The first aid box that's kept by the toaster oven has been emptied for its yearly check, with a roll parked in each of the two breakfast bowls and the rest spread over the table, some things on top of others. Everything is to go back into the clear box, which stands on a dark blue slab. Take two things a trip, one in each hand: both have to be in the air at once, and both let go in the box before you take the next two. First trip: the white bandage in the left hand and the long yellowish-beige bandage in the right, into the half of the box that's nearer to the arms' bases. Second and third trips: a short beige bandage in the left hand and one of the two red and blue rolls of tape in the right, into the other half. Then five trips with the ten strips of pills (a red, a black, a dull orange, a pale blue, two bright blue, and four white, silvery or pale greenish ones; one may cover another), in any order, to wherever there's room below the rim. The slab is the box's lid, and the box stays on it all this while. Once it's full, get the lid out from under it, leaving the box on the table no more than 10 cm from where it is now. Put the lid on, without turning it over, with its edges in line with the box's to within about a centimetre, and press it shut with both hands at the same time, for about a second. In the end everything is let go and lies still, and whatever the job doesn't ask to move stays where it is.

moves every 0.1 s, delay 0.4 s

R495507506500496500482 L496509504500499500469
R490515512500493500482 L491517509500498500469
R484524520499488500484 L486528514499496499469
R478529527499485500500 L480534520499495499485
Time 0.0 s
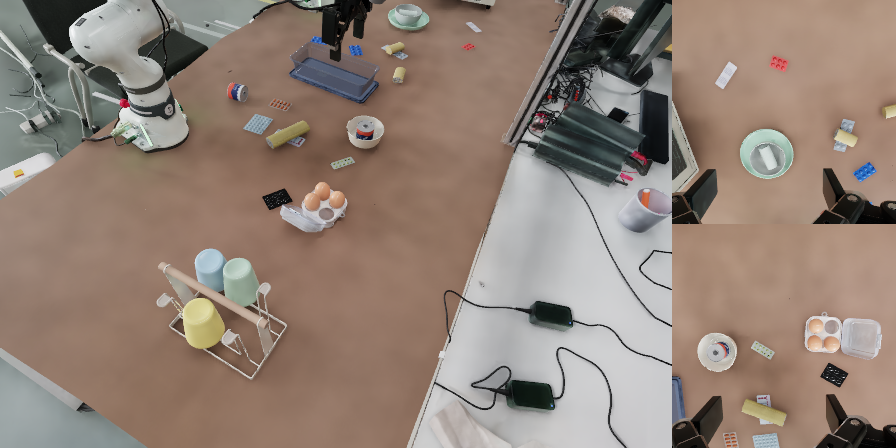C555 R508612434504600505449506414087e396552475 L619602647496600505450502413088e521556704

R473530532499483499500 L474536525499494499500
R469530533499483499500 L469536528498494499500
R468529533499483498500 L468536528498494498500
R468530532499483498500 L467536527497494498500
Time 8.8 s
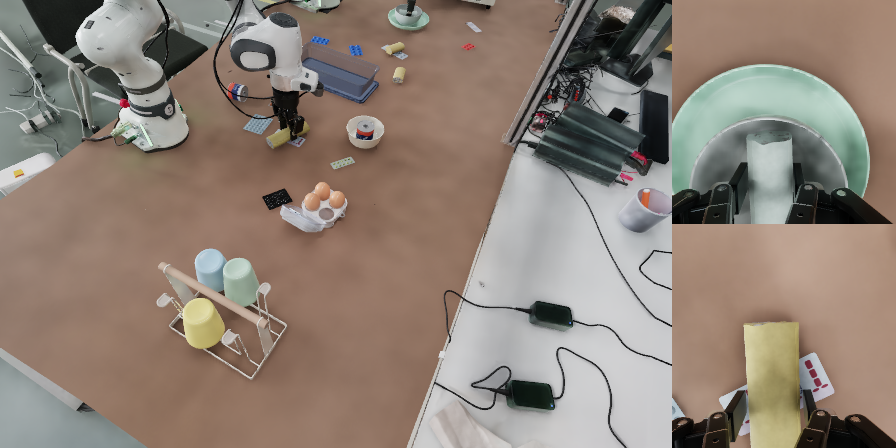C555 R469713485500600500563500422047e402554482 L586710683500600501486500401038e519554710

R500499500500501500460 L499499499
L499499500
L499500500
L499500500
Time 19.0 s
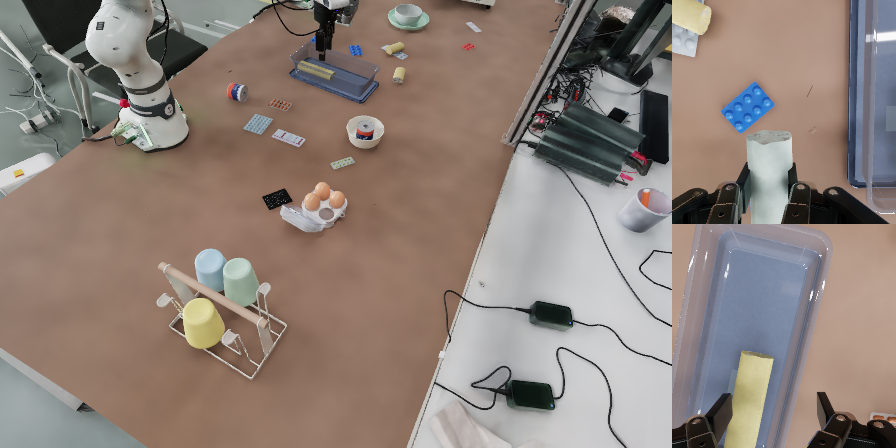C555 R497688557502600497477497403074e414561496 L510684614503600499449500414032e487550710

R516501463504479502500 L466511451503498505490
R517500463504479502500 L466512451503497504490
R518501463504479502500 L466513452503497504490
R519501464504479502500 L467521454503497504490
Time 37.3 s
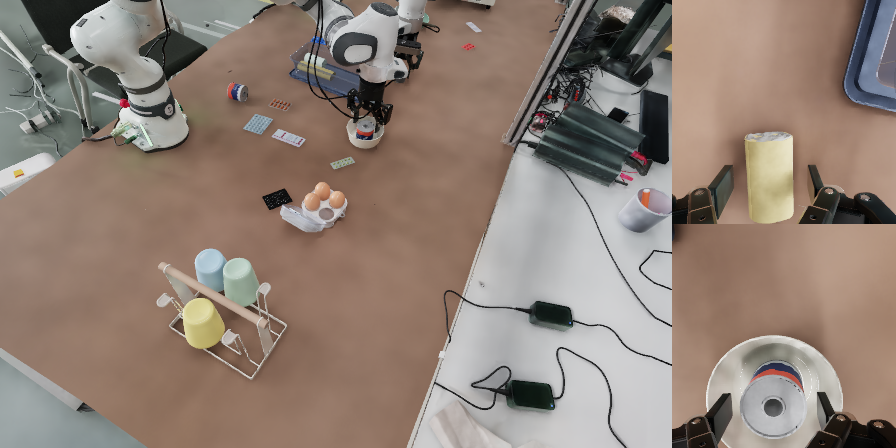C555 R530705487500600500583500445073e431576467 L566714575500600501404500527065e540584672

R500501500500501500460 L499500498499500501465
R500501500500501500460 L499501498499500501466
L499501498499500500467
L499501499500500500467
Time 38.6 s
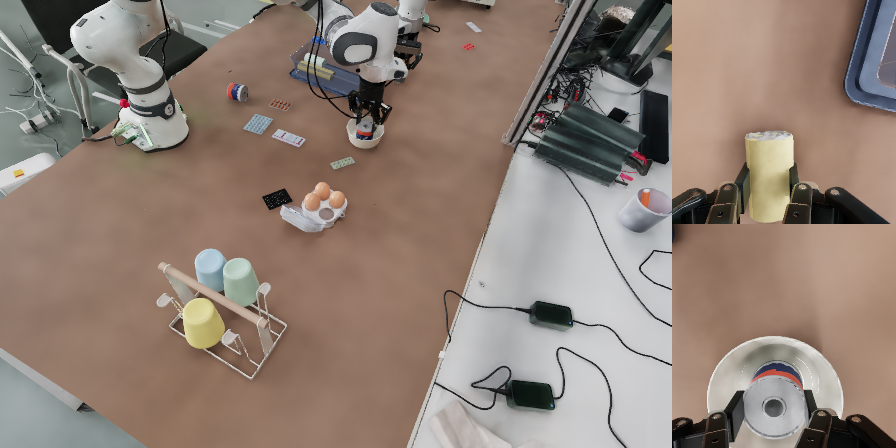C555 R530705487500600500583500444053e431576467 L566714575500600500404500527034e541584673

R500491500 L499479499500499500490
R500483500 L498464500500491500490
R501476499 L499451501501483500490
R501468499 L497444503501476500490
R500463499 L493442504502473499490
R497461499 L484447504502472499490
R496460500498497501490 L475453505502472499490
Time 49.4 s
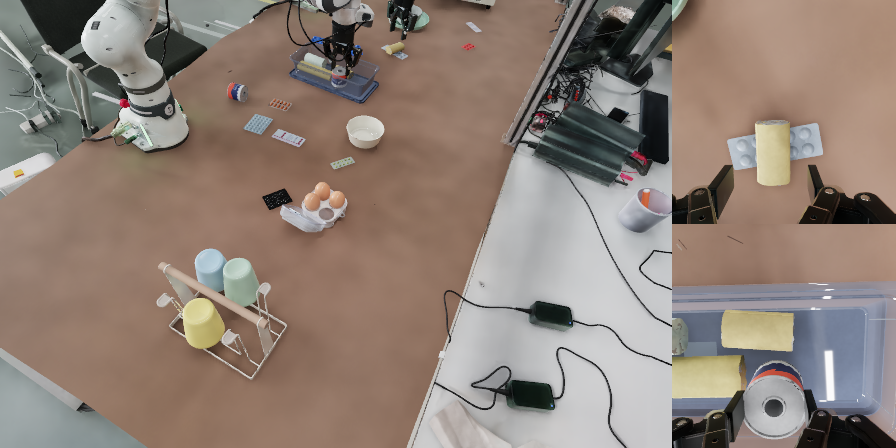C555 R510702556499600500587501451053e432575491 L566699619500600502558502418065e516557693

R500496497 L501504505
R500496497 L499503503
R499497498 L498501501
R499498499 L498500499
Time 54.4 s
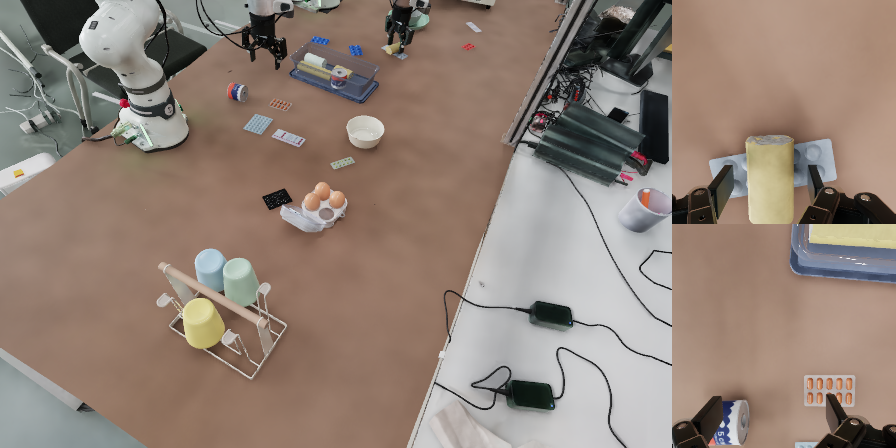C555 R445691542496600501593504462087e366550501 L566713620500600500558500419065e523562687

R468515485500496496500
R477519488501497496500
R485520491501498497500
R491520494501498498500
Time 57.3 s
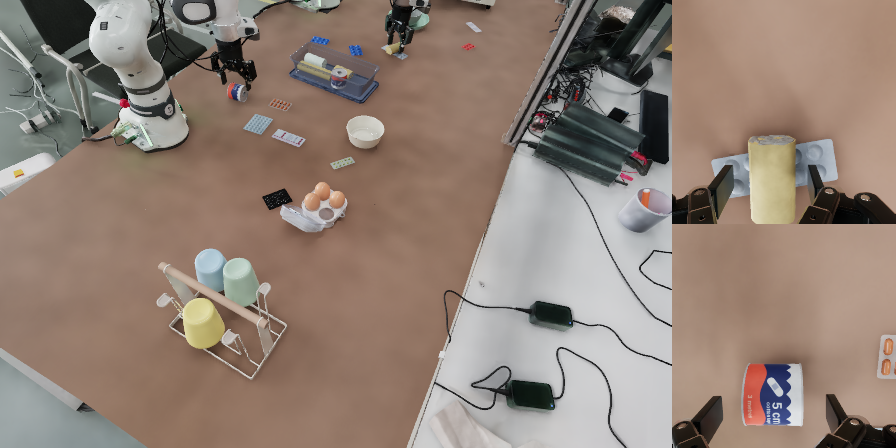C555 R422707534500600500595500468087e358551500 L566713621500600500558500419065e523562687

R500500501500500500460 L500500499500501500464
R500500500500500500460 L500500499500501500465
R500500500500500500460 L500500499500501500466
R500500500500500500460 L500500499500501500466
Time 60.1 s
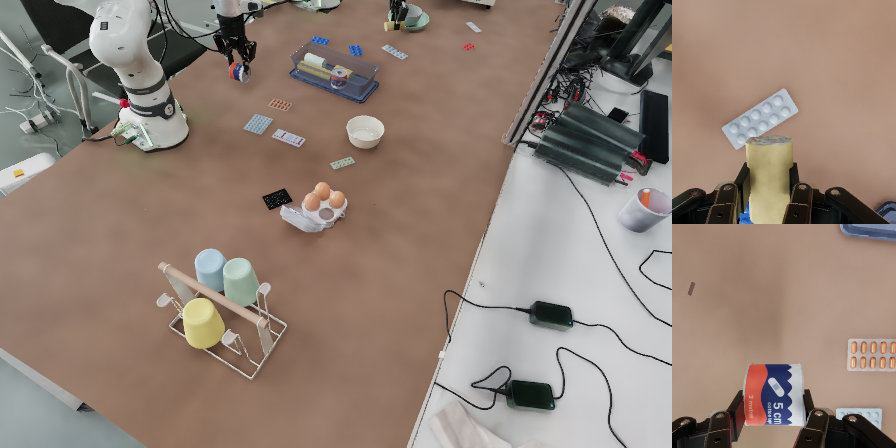C555 R428687537500600502593501464050e336558497 L559685609503600501520501402034e510554696

R530488501498502502490 L477511448500517503490
R530492502498503503490 L478512448500517502490
R531495503498503503490 L479511448500517502490
R533497504498503502490 L478511448500517502490
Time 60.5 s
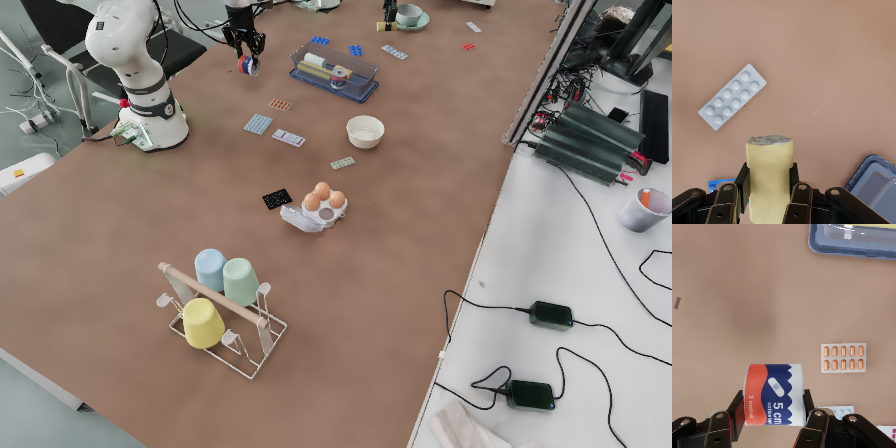C555 R437682536502600502592499461050e338557500 L550682598502600500502500400034e509555693

R534498505498503501490 L478510449500518502490
R534498505498503501490 L478510448500518502490
R534498505498503501490 L478511448500518502490
R534498505497503500490 L478511448500517502490
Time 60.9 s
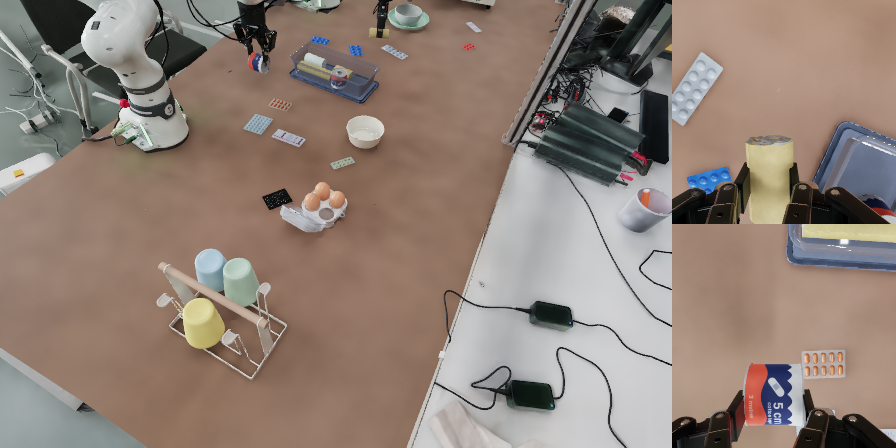C555 R444680537501600502591500459050e346555502 L543682588501600500487500401034e511558687

R534498505497503500490 L478515448500517501490
R534498505498503500490 L477519449501517501490
R534498505498503500490 L479530454501514502490
R535498504498504500490 L482539459501510502490
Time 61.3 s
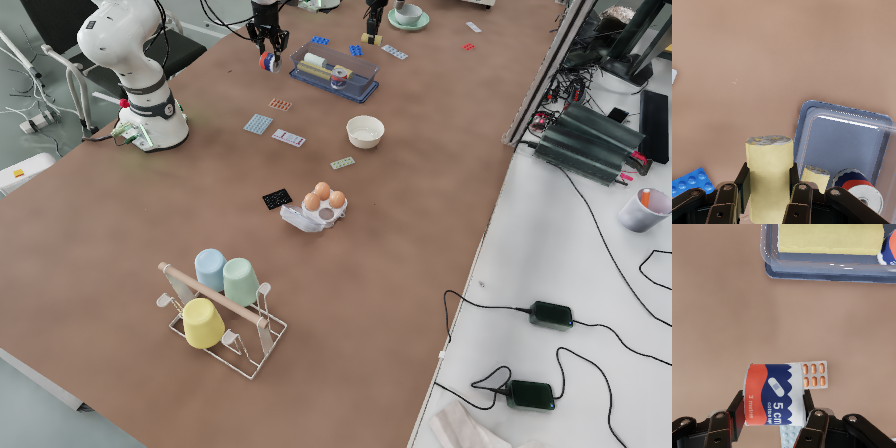C555 R453680538500600502590501457050e357552504 L536682576501600500469500405034e513562681

R533498504498503500490 L489547469500505502490
R529499504498503501490 L495549478
R524499504 L499544484
R520498503 L502538488
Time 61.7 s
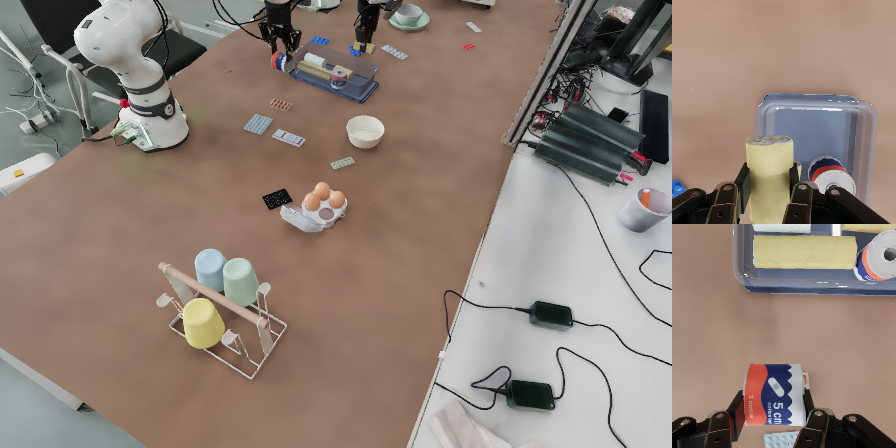C555 R463680540500600502589500455050e368550503 L529684565502600500454501411034e515567673

R517498502498502500490 L502532489
R514498500497502499490 L501527490
R511498498497502499490 L500524491
R509497498497501499490 L499521491
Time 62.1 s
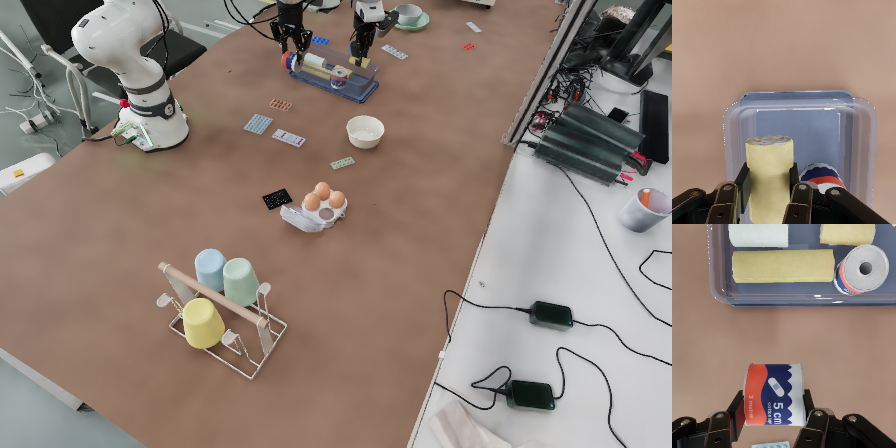C555 R470680541500600502588501453050e378550500 L527695562500600502450501413034e518573667

R509497497497501499490 L500520492
R510497497497501499490 L500521493
R510498497496501499490 L500522494
R510498497496501499490 L500522495
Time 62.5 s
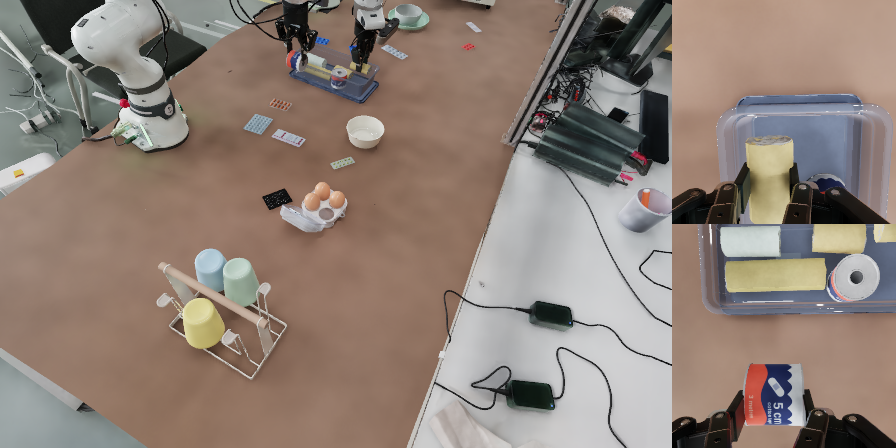C555 R474680542499600503588502452050e383550498 L528700562500600502450501413034e519575665

R507499498497501499490 L499520495
R505498497497501499490 L498518495
R504498496497501499490 L497515495
R504498496496501499490 L497514494
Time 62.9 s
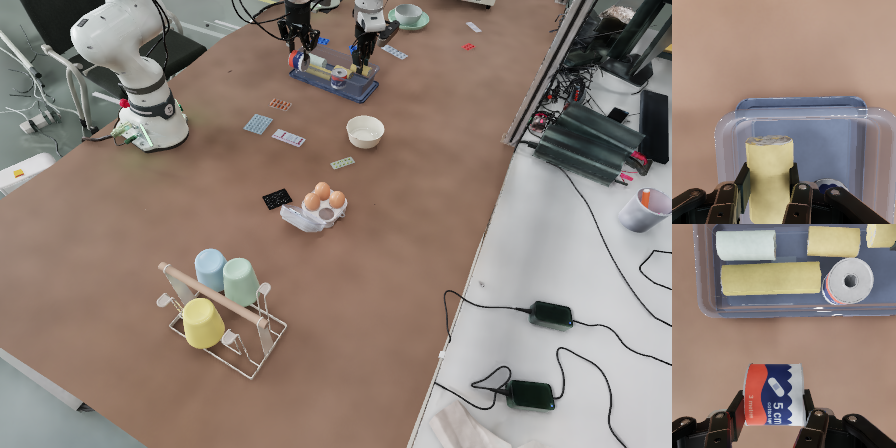C555 R475680542499600503587502452050e385550497 L529702562500600502450501413034e519576665

R504498496496501499490 L497513494
R503498497 L497514494
R501499498 L497513496
R499499498 L498510497
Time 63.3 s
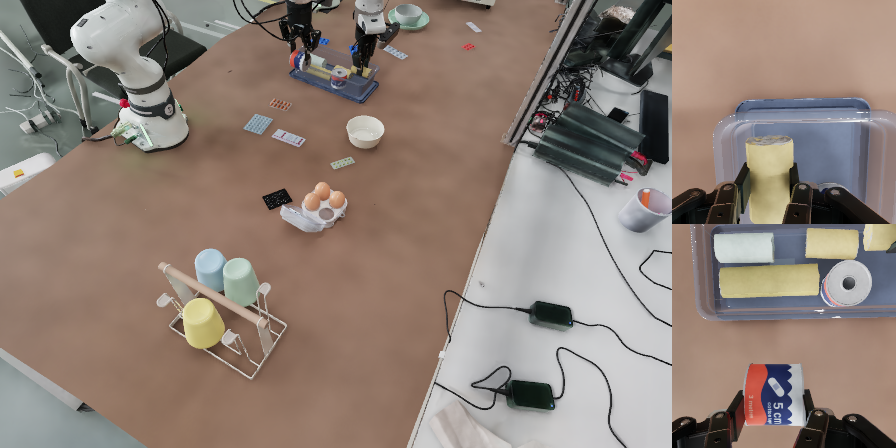C555 R476680542500600502587502451050e387550497 L529703562500600502450501413034e520577664

R499499498 L500505498
hold
L502497499
L501496499
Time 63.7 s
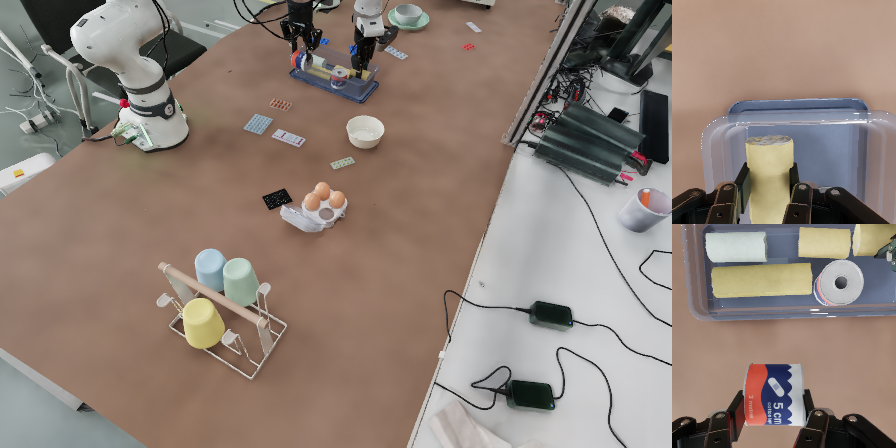C555 R477680542501600500587500450050e387550496 L529706561500600500450500414034e519578663

L501496499
L501496499
L500497500
L500498501
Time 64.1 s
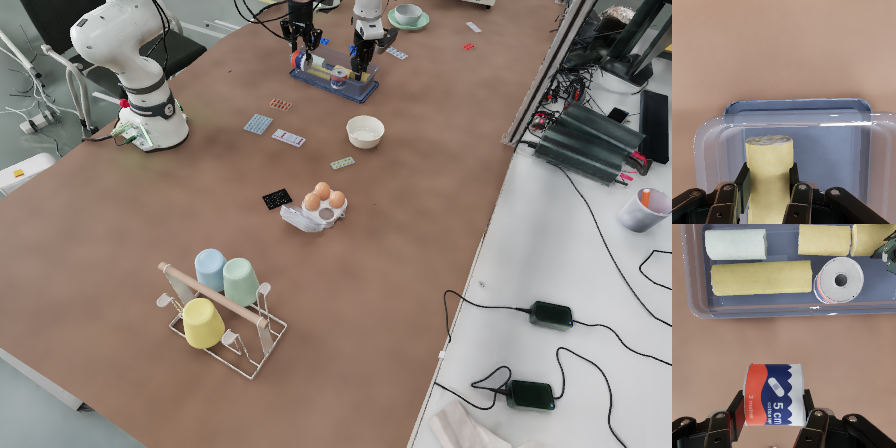C555 R477680541500600500587500450050e387550496 L528708561500600500450500413034e519579662

L499498502
L499499502
L499499502
L499499502
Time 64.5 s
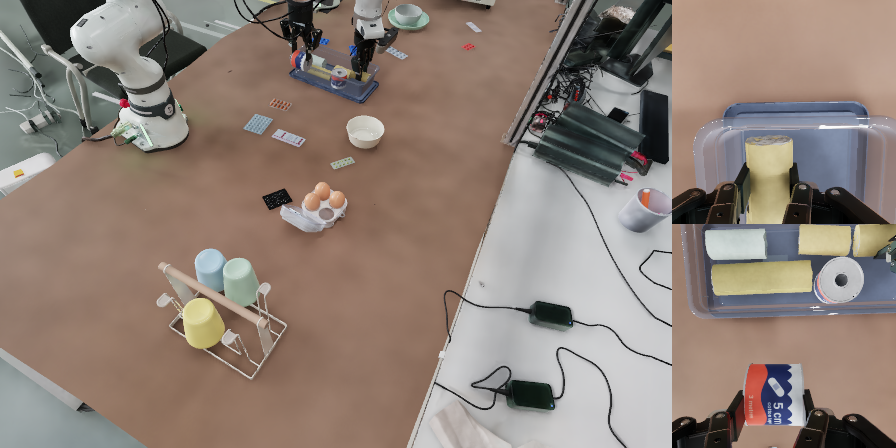C555 R477680541500600500587500450050e387550496 L529707560500600500451500413034e519579662

L499499502
L499499502
L499499502
L499498501
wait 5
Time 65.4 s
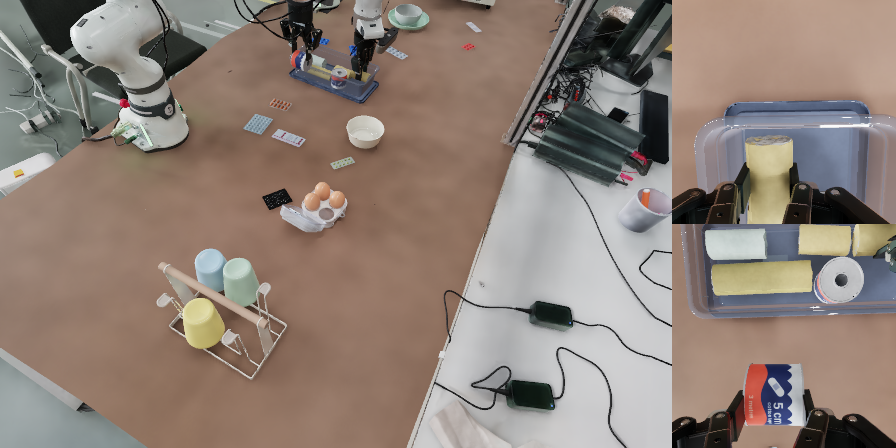C555 R477680541500600500587500450050e387550496 L529707561500600500451500413034e519579662

hold
L500501501500500500514
L500501501500500500510
L500501501500500500510
L500501501500500500506
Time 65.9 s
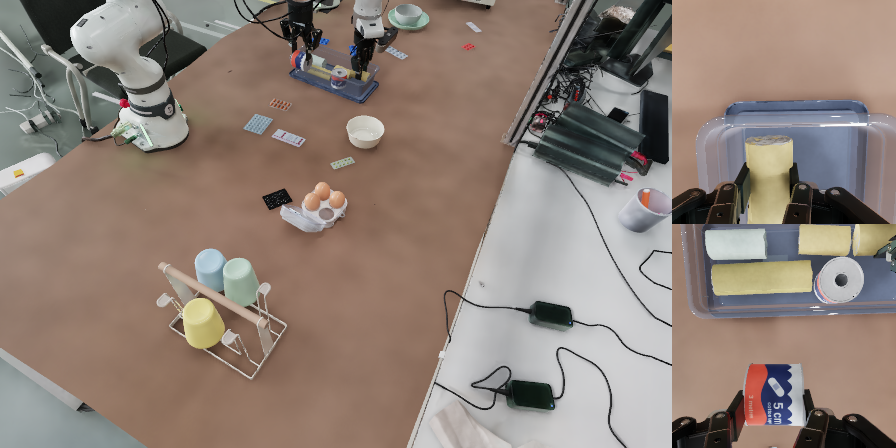C555 R477680541500600500587500450050e387550496 L529706561500600500451500413034e519578662

L498491498
L497481494
L496467493500500500530
L497457492500500500530
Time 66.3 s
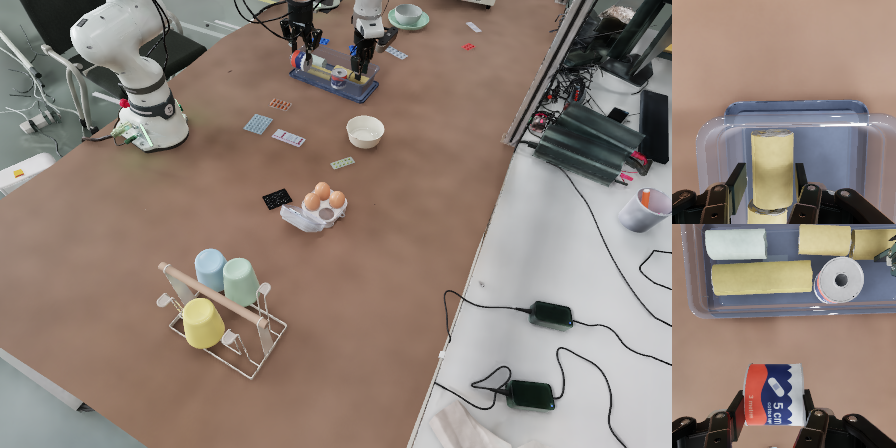C555 R477680541500600500587500450050e387550496 L529706561500600500451500413044e519578663

L503456502500502501530
L508460513500503502517
R510500502 L514473525500504503505
R521500504 L517484536500506504500
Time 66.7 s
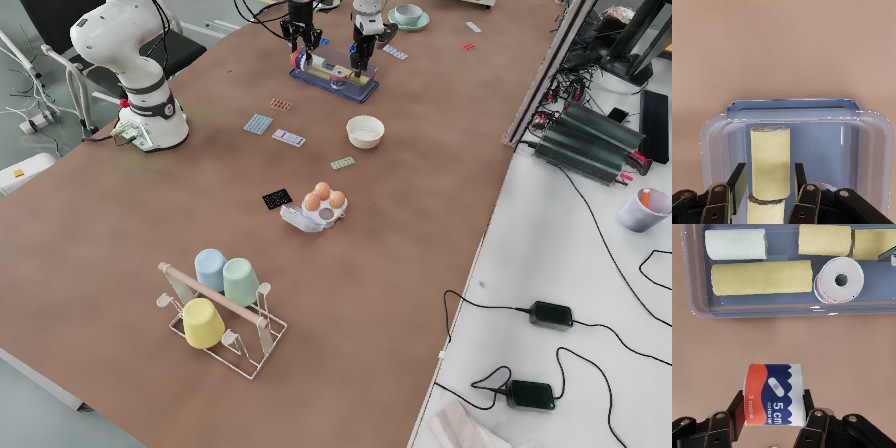C555 R477680541500600500587500450050e387550496 L528702560501600500450501413050e518577664

R534501507 L519494544500506505500
R543502511 L518498546499507505500
R549504513504500503490 L518499545498507505500
R551505513504500504490 L517499544497507504500
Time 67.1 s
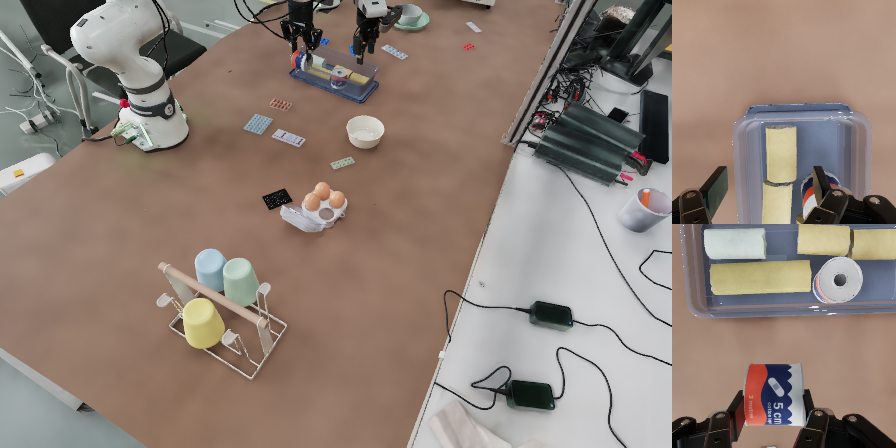C555 R479679541501600498587498451050e389551495 L533689563504600501449503414074e517571670

R552507513504500504490 L517499543497507504500
R550507515503501503490 L516498542497507504500
R549507517502500503490 L517497541497507504500
R548507517 L517497540497506503500
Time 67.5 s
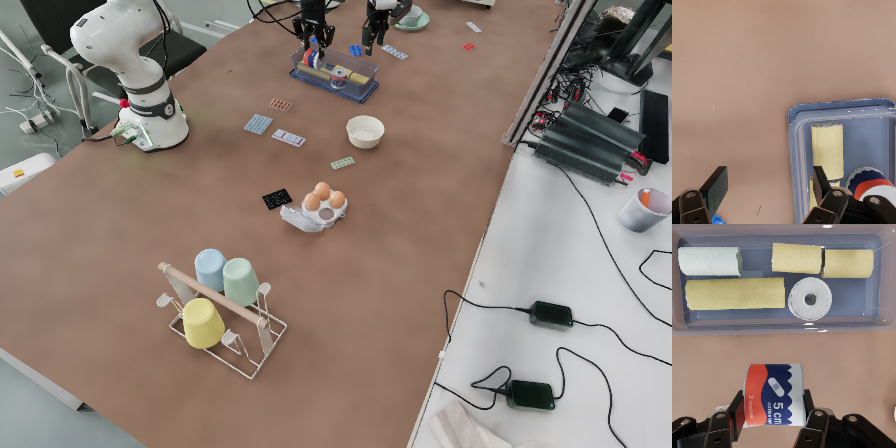C555 R489678542503600497587496451050e399553491 L540689575503600503445504417074e518566676

R548508517 L518497540496506503500
R548510516 L518497539496506503500
R546518515 L519497540496507503500
R544525515 L520497540496507502500
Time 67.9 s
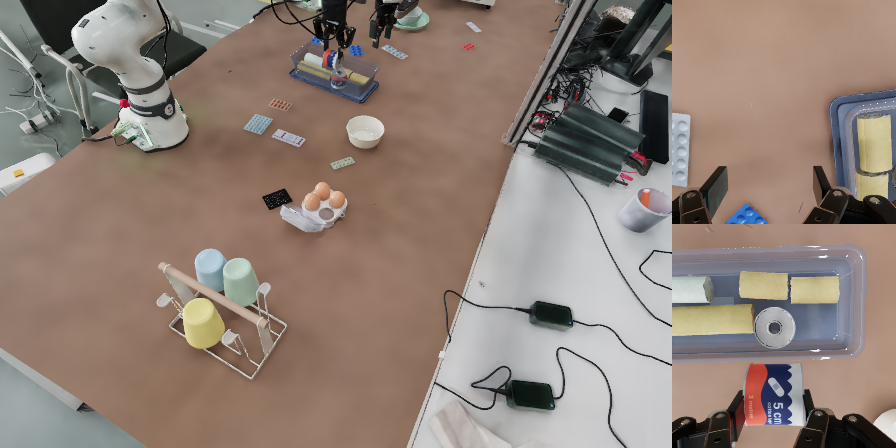C555 R505678544502600500587498451050e414560485 L547690587502600504440504420074e517561683

R531538513 L521498539496507502500
R519547511 L521499539496506502500
R507550508 L520505537496506502500
R502547506 L520511535496506502500
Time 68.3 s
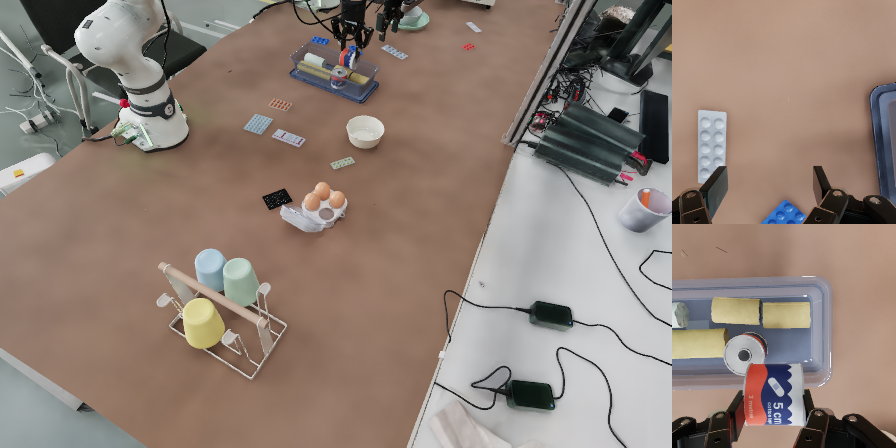C555 R518680546501600500587499451050e425568485 L554690600501600504436504423074e516558690

R500537505 L516519528496505502500
R499527504 L512523520496503502500
R498519504 L508523513496502502500
R498512504 L506522505496502501500
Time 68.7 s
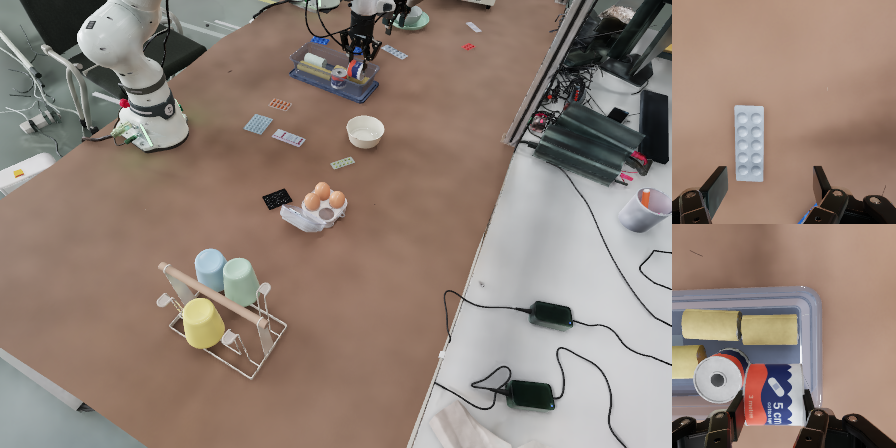C555 R524691547499600500587501450050e434577486 L561691612501600504432504427074e515556695

R497509504 L505522500496502501500
R497507504 L506521497496502501500
R497507504 L507520497497503501500
R497507504 L507517496497503501500
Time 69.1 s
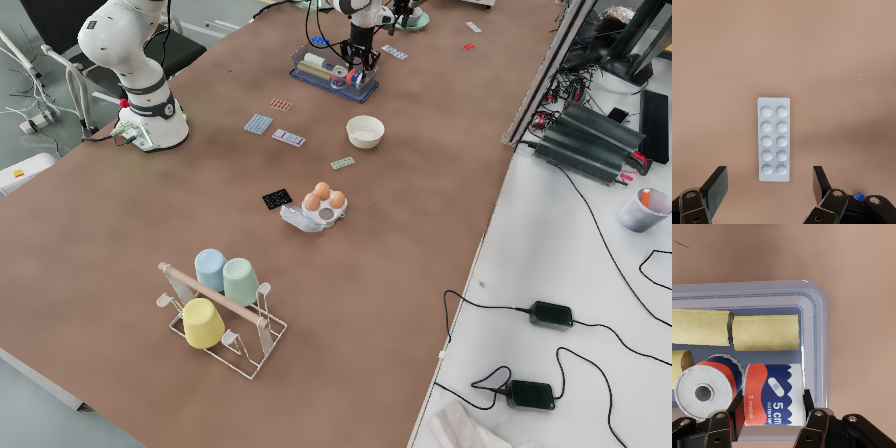C555 R524699547498600501587502450050e437580486 L565696620501600503431503427074e516556696

R497507504 L508516496498503500500
R497506503 L508515496498503500500
R497505502 L507516495497503500500
R498502500 L507515495497502500500
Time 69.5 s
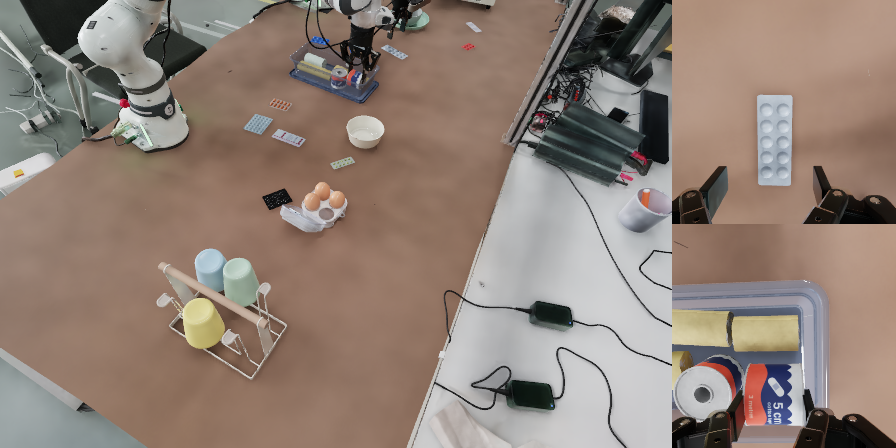C555 R524699547499600501587502450050e437580486 L564700621500600502432502427074e517556695

L506513495497502500500
R500499498 L506510495
R500498498 L506508495
R500498499 L506507495
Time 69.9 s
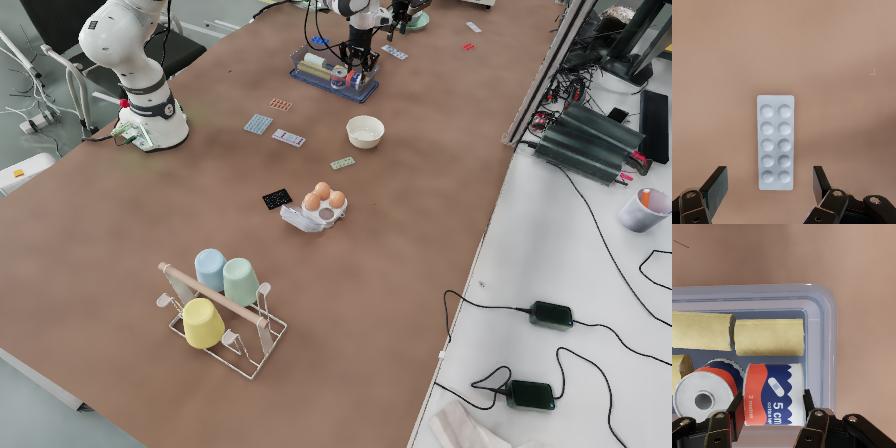C555 R524701548499600500587501451050e437580487 L565703621500600502431502428074e519557694

R500498499 L506506495
R500498499 L505506496
R500498499 L504505497
L502503498
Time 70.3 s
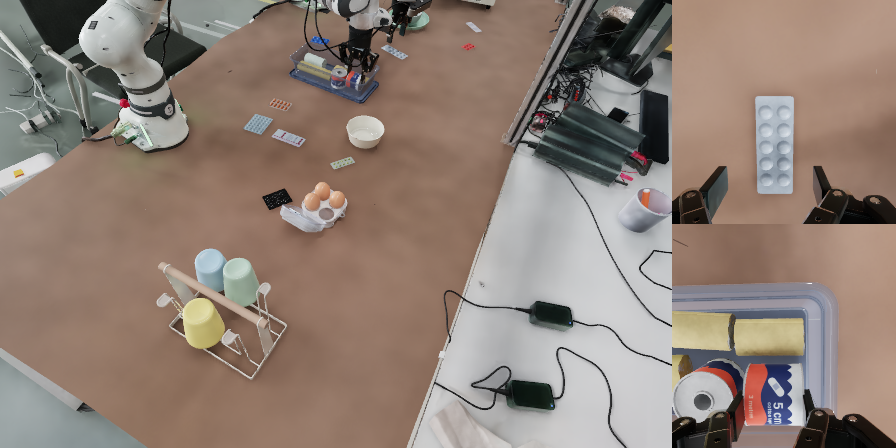C555 R523701548500600500587500451050e437580487 L565704621500600502431501428074e520558693

L502501498
L501499498
L501498498
L501498498
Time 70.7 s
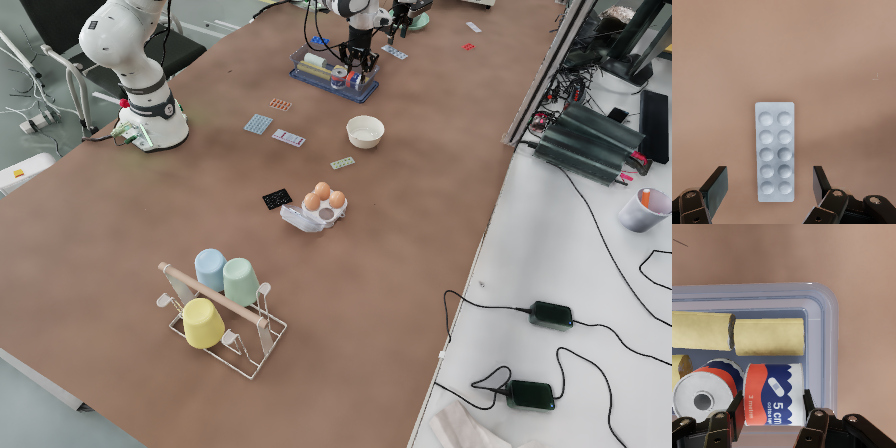C555 R523701548500600500587500451050e437580487 L566706621500600500430500428074e521559693

L501498498
hold
hold
hold
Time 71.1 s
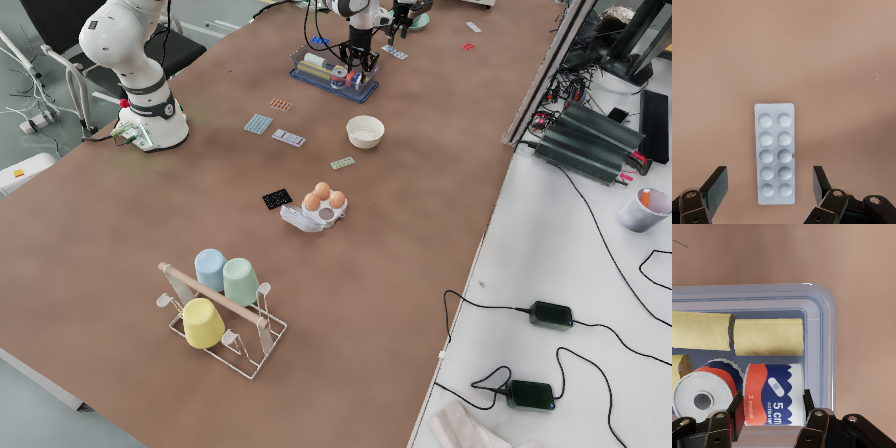C555 R524700548500600500587500451050e437580487 L566706620500600500430500429074e522559693

L498500501
L498500501
L498500501
hold
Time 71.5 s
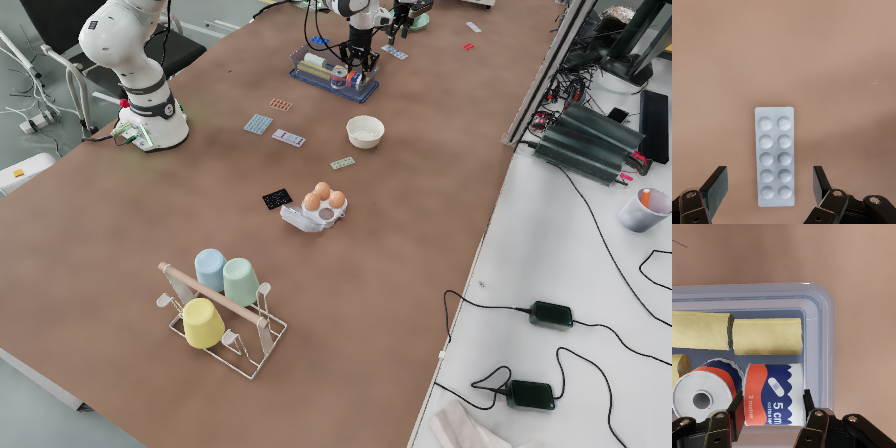C555 R524700548500600500587500451050e437580487 L567706620500600499430500429074e522559693

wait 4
R499500500500500500514 L500509500
R499500500500500500508 L499518499
R499500500500500500508 L500524499
L501528498
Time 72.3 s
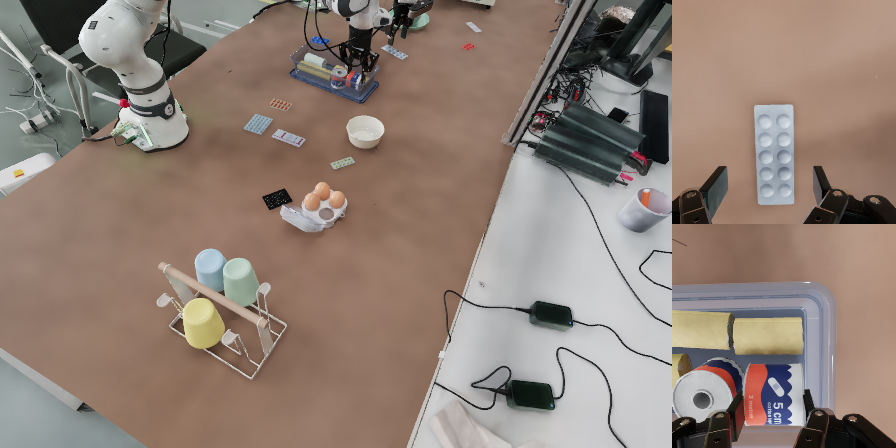C555 R524701548500600500587500451050e437580487 L566706620500600500430500429074e522559692

R501490503 L502526496
R502480505 L502522496
R498470504500508500522 L503514495
R493463502500516501522 L503508496
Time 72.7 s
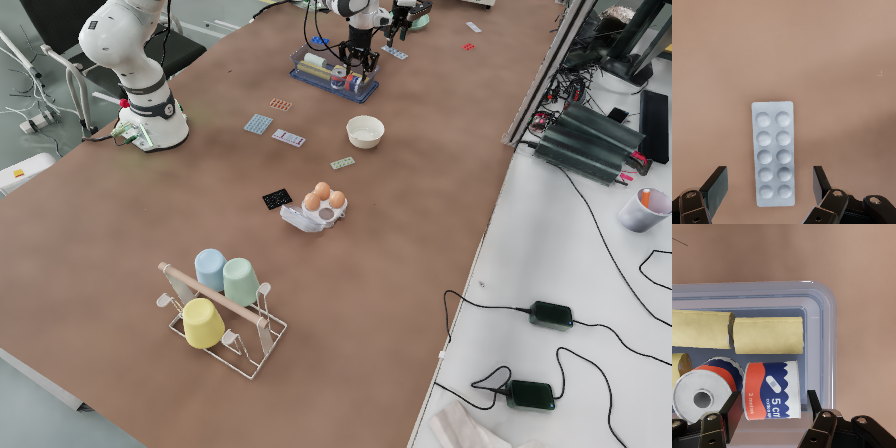C555 R523700548500600500587500451057e436580487 L565710621499600501429500430074e524561691

R480469497501523501520 L503503496
R467479493501525502508 L503501497
R456490488501526502500 L502500497
R451497486502527501500 L502501497
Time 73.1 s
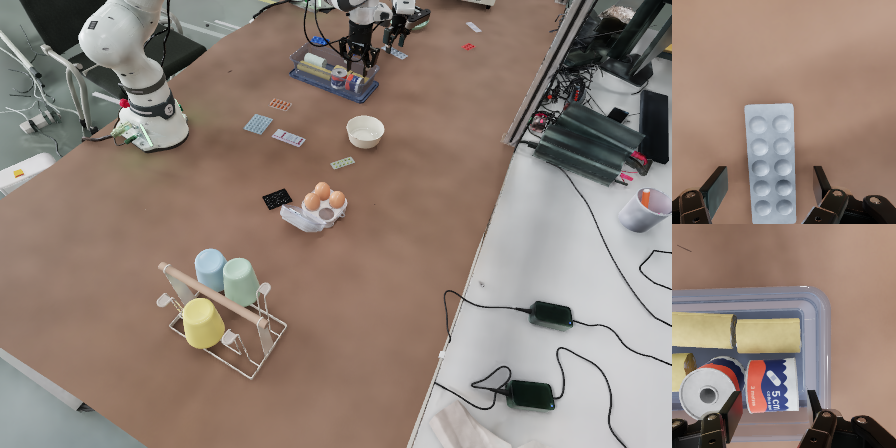C555 R524696548501600499586499449065e435577487 L565715621498600501429499430074e527563688

R451499486502527500500 L501501498
R451498485502527500500
R452496486502527499500
R454495487502528499500 L499501502
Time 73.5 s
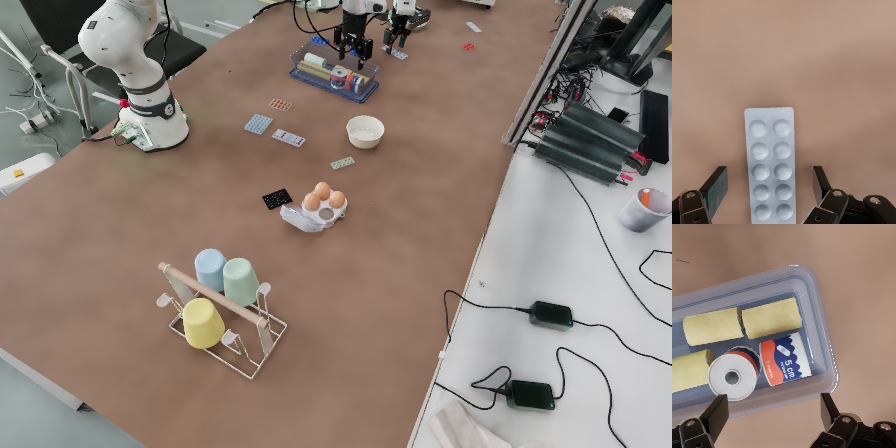C555 R516689546500600498571499430080e428570488 L566715620499600501429500430074e527563688

R455494487502528498500 L499501502
R456493487501528498500 L499500502
R457493487501527498500
R458492488501527498500
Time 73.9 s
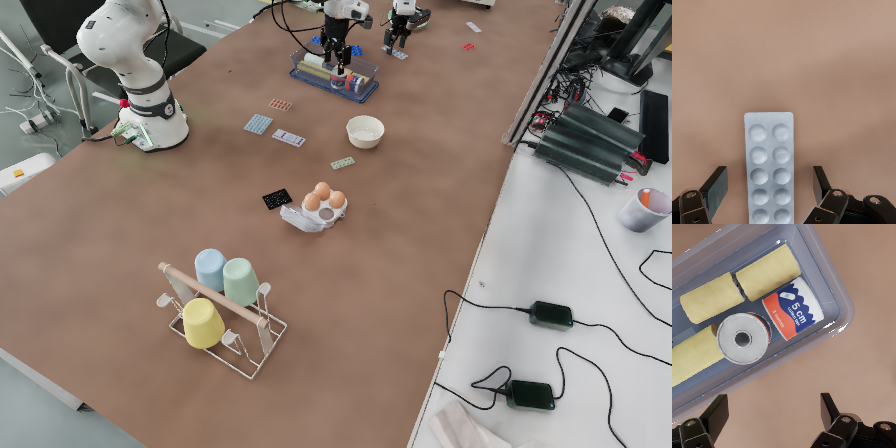C555 R502690541499600499551499414080e417562488 L566716619500600500430500429074e527564688

R459494489502527498500
R460495489502527497500
R462499489501527497500
R463502489501527496500
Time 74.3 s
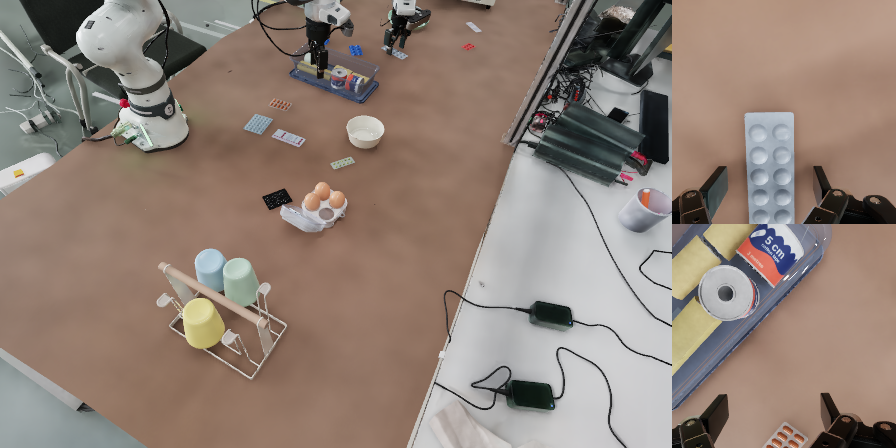C555 R488691537498600498526499403080e406556490 L566716619500600500430500429074e527564687

R466508491501528496500
R469513493502527496500
R475520496502526497500
R480524498502525497500
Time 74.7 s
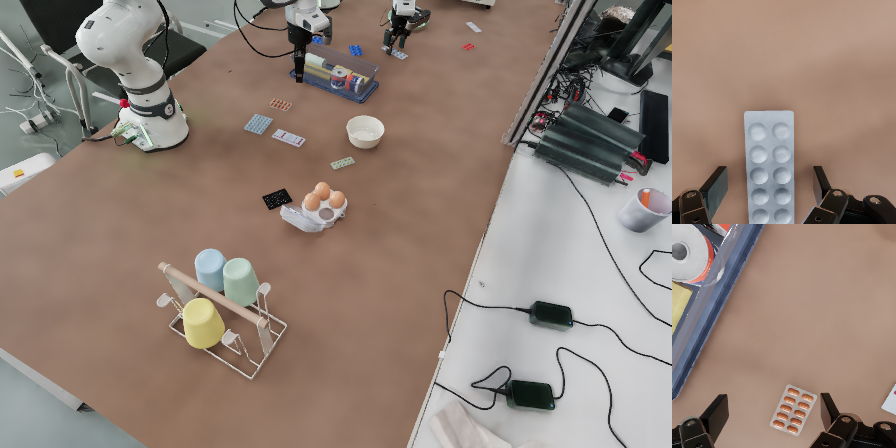C555 R474693532497600498500498400080e394552493 L566716620500600500430500429074e527564687

R487527502502518497500
R494527505503510498500
R500526508503504498500
R505519512503502499500
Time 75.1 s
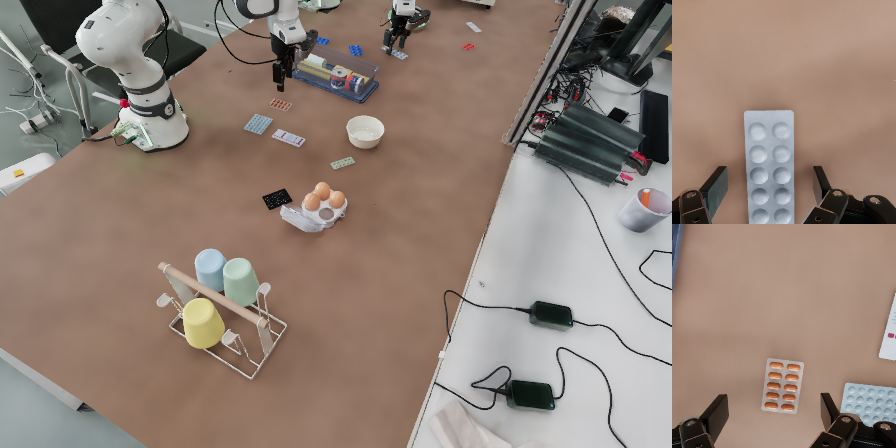C555 R461700527498600498470497405080e388550495 L566716620500600500430500429074e527564687

R508517513504502500500
R511515513504501500500
R512514511503501499500
R513513510503501499500
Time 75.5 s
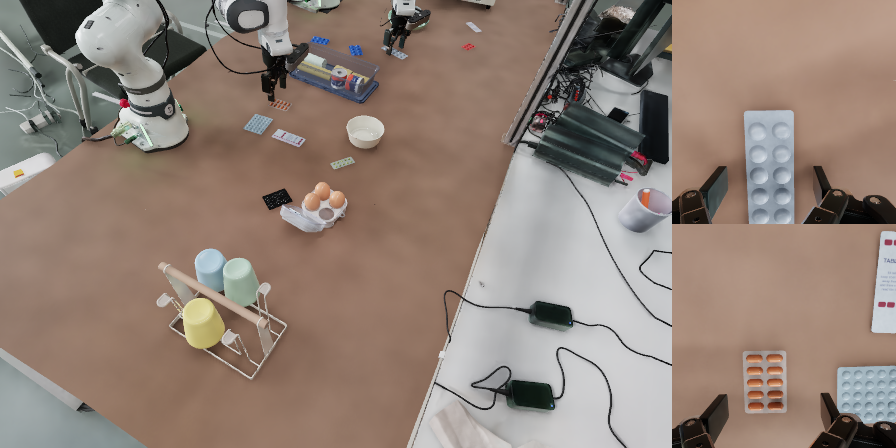C555 R457707525499600497463497407080e390551494 L566716620500600500430500429074e527564687

R512511512503501499500
R512510513503501499500
R513510514503500499500
R513510514503500499500
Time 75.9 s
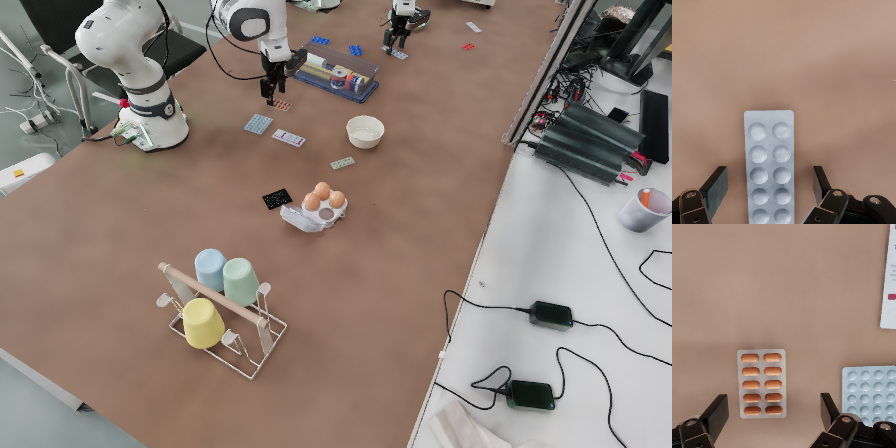C555 R456711525499600497462497407080e396552492 L566716620500600500430500429074e527564687

R513509514503500499500
R514506514503501499500
R514504514
R515502514
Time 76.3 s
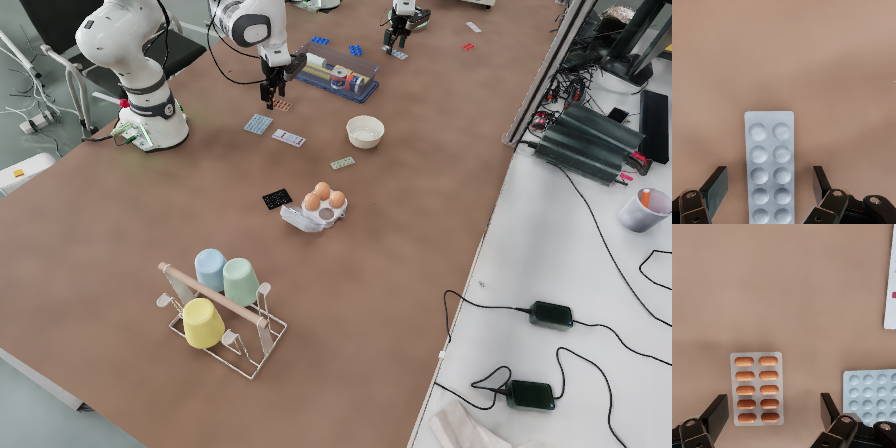C555 R455714524499600497462497407080e400553490 L566716620500600500430500429074e527564688

R515501514
R515501514
R512502512
R508503508
